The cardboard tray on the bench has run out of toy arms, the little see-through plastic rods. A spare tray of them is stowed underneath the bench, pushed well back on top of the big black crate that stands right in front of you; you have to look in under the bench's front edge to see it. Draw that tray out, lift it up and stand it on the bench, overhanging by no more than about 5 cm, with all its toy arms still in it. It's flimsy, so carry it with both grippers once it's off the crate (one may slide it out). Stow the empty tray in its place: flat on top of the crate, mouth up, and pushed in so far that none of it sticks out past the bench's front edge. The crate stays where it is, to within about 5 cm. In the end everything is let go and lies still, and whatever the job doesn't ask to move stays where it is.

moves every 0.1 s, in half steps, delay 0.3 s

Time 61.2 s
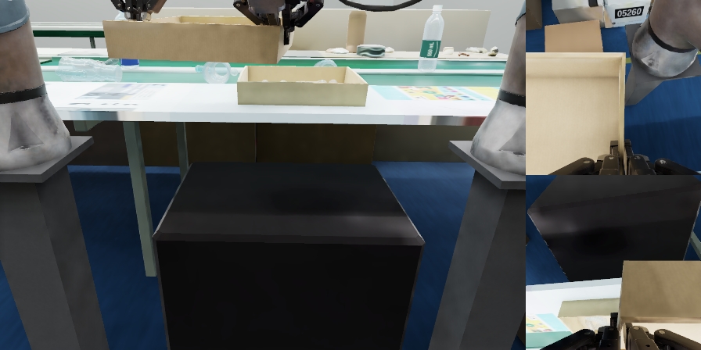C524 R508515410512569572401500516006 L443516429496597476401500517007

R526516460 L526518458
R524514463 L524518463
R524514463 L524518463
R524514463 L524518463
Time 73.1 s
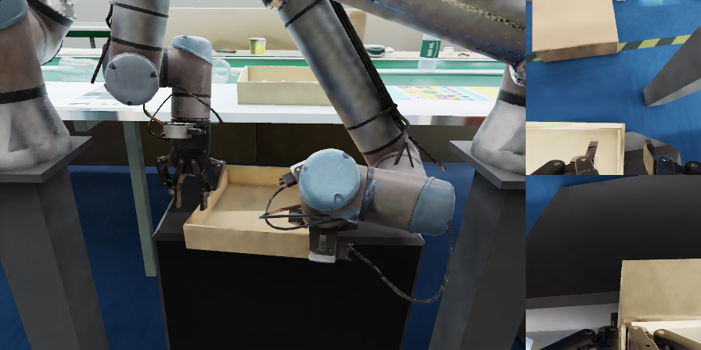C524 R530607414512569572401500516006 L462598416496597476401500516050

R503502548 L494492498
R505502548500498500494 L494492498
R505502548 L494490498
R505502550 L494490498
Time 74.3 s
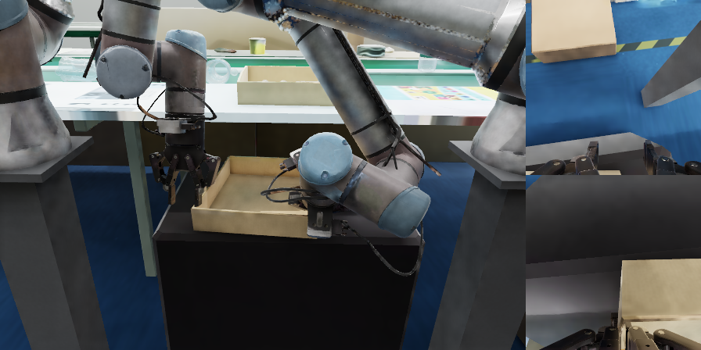C524 R531607432511569572401500516006 L459595415496597476401500516050

R505502550 L496494500
R503502550 L496494500
R503502550 L496494500
R503502550500498500494 L496494500
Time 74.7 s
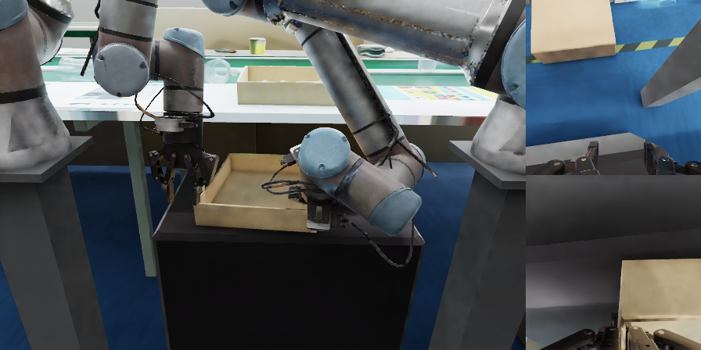C524 R531607438511569572401500515006 L459594415496597476401500516050

R503502550 L496494498
R505504550 L496494498
R505502550500498498494 L496494498
R505502550 L496494498
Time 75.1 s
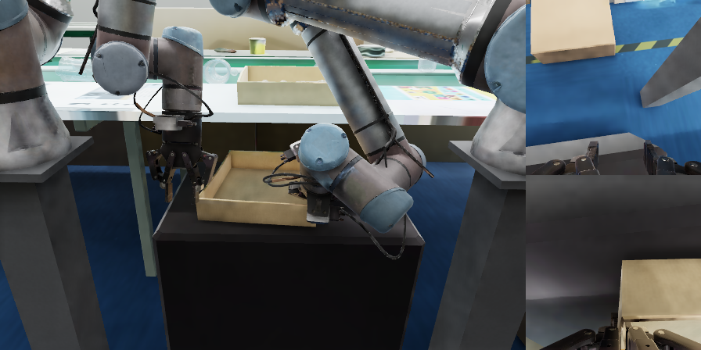C524 R531607444510569572401500514006 L458594415496597476401500516050

R503502548500498498494 L496494498
R503502548 L496494500
R501502550502498500494 L498494500
R501500550 L498496500
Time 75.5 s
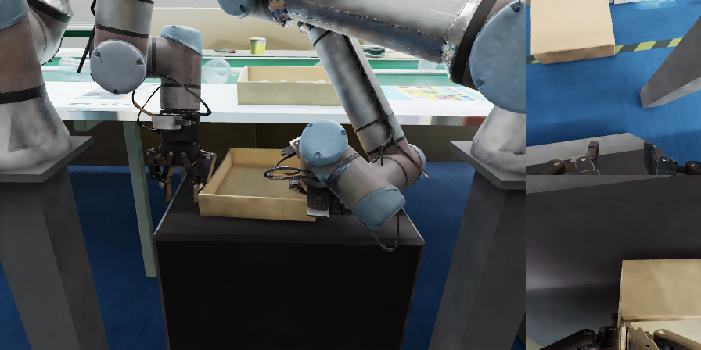C524 R532607449510569572401500514006 L458593415496597476401500516050

R503500552502496502494 L498496500
R503500552 L498496500
R503500552 L498496498
R503502548 L498496498
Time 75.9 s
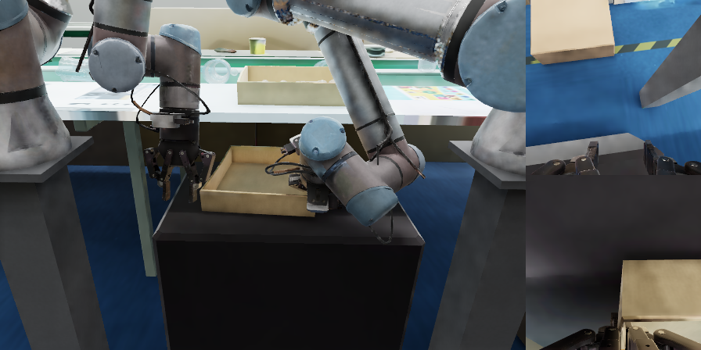C524 R532607455510568572401501513006 L457593415496597476401500516050

R502502536
R502502536
R502500534500498500494
R502500534
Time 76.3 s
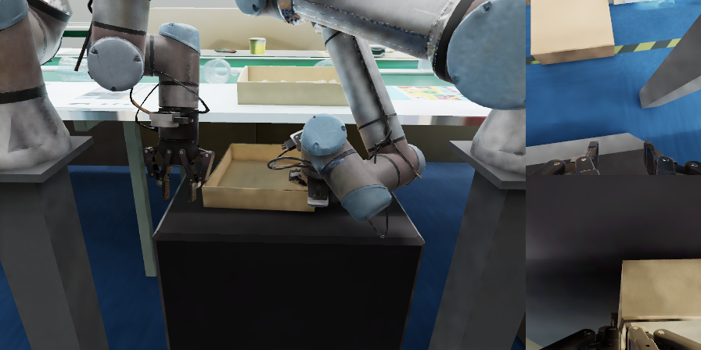C524 R532607461508568573401500512006 L457592415496597476401500516050

R502500534 L500498500
R502500532
R502500530
R502502528
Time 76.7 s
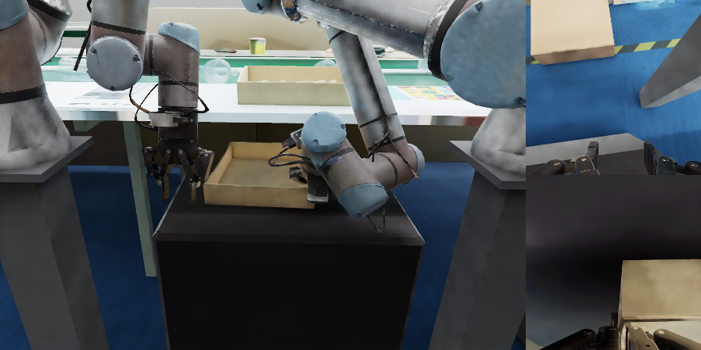C524 R533607465508568573401500511006 L457592415496597476401500516050

R501502524
R501502522
R501502520500498500494
R501500518
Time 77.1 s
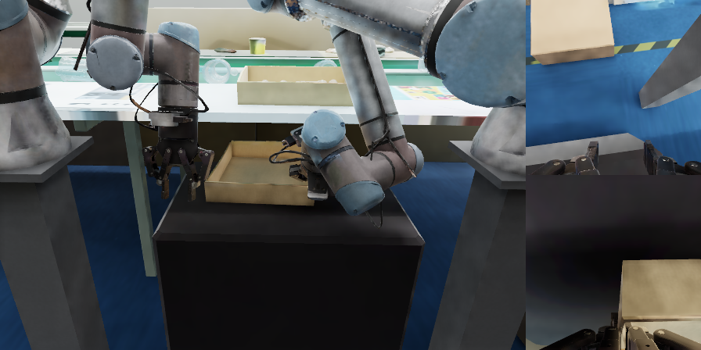C524 R533607468508568573401500511006 L457592415496597476401500516050

R501500518
R501500516
R501500514
R501500514 L498500500
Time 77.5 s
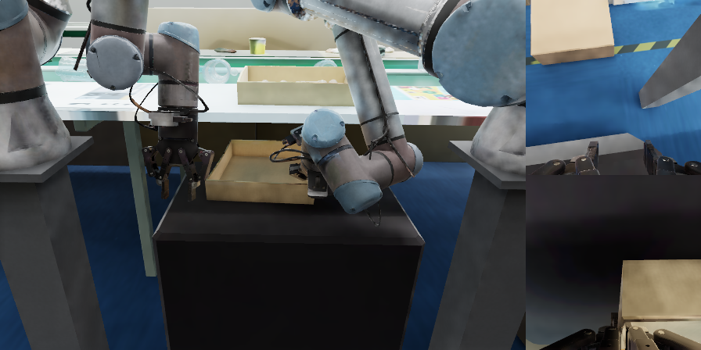C524 R533608471507568573401500510006 L457592415496597476401500516050

R501500512
R501500512
R501502510
R501502510
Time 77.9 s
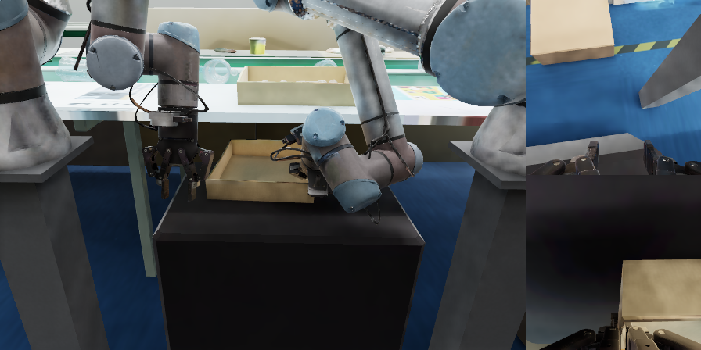C524 R533608472507568573400500510006 L457592415496597476401500516050

R501502510
R501502510
R501502510
R501502510
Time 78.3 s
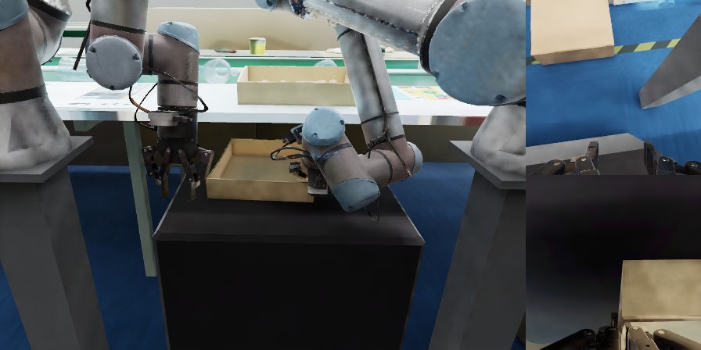C524 R533608473507568573400500510006 L456592415496597476401500516050

R501504510
R501504510
R500502508
R500502506500498498530
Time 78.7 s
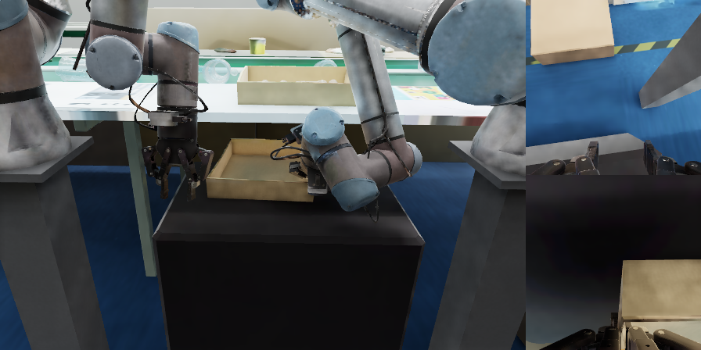C524 R533608474507568573400500510006 L456592415496597476401500516050

R500502504500498498530
R500502502500498500530
R500502502500500500530
R500502500500500500522
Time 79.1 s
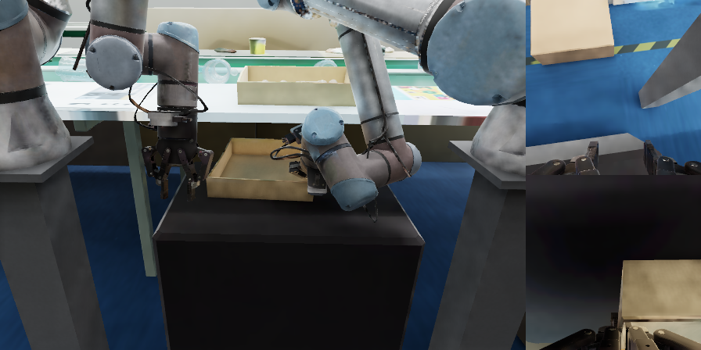C524 R533608475507568573400500509006 L456592415496597476401500516050

R502502500500500500507
hold
hold
hold
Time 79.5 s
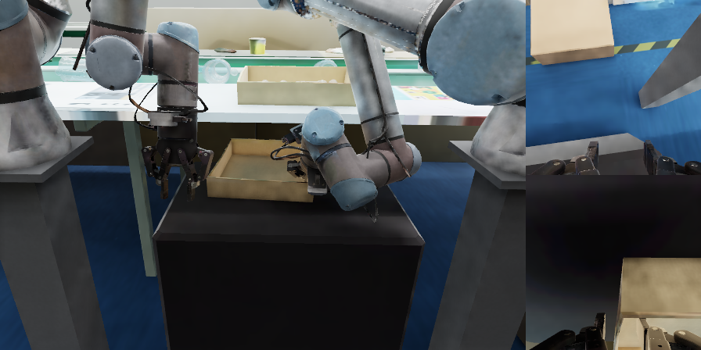C524 R533608475507568573400500509035 L456592415496597476401500516050

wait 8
R500490492512500499500
R499482482524500499500
R498470470538502496500
R496464462548502495500
R495450444544502496500
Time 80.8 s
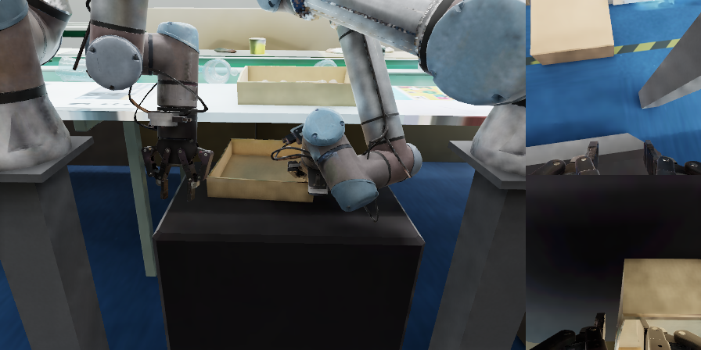C524 R533608475507568573400500509035 L456592415496597476401500516050

R496440426536502498500
R496448426522502499500
R496460430510502499500
R496474438
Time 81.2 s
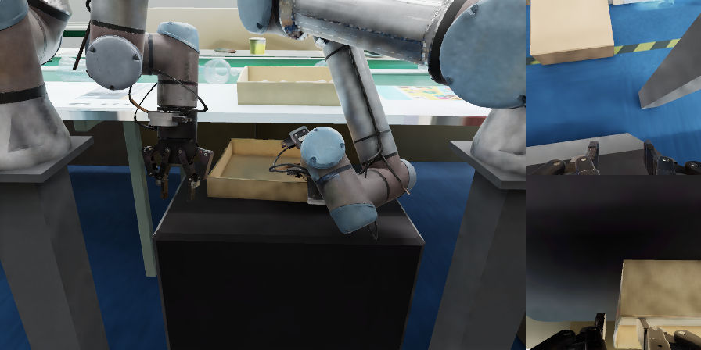C524 R533604471508554584400501509035 L456592415496597476401500516050

R495482446498502500500
R496488460
R496492464496500500500
R496496468
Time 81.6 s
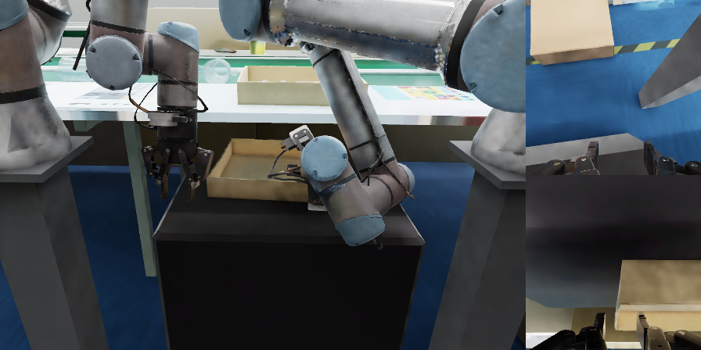C524 R532599462509549587401501510035 L456592415496597476401500516050

R496496470496500500500
R496498470
R496498472496500502500
R497498474
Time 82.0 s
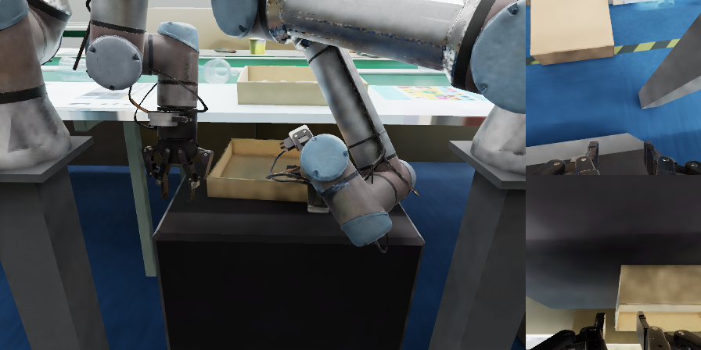C524 R532598457509550586401501510035 L456592415496597476401500516050

R497498476496500502500
R497496480
R497496482
R497496484
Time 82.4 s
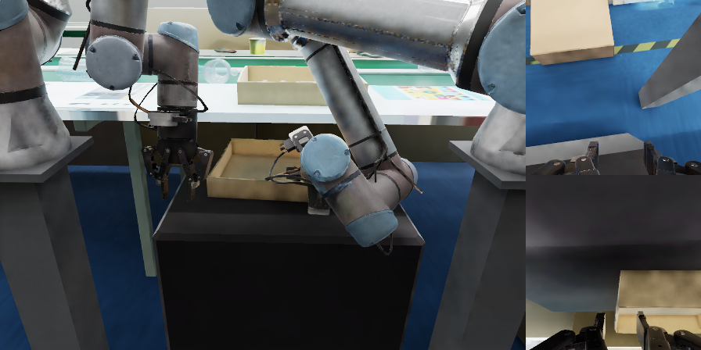C524 R531598454509551585401500510035 L456592415496597476401500516050

R497498484498500500500
R499498486
R499498488
R499498490
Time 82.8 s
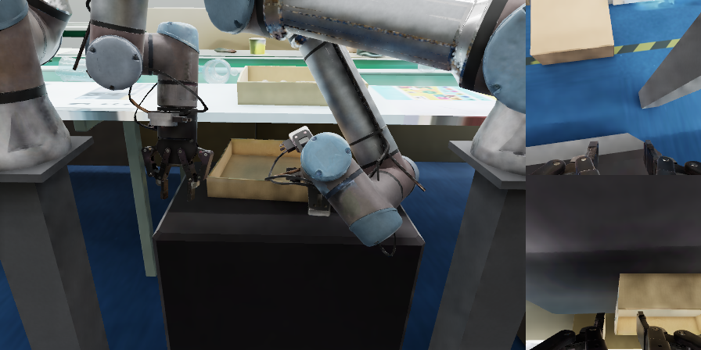C524 R531598451509553585401500510035 L456592415496597476401500516050

R497498490
R498498492498500500500
R498498492
R498498492
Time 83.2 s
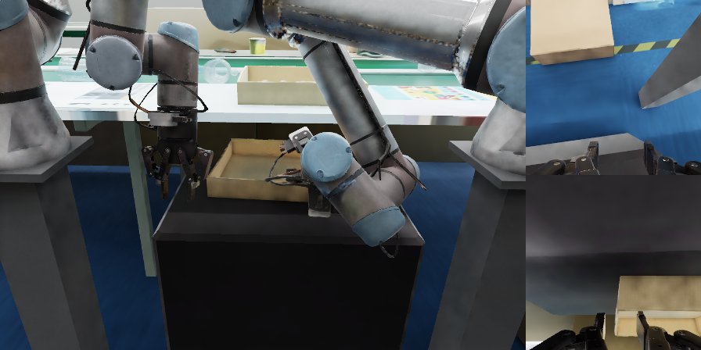C524 R531598450509553584401500510035 L456592415496597476401500516050

R498498492
R498498492
R498498492
R500498492
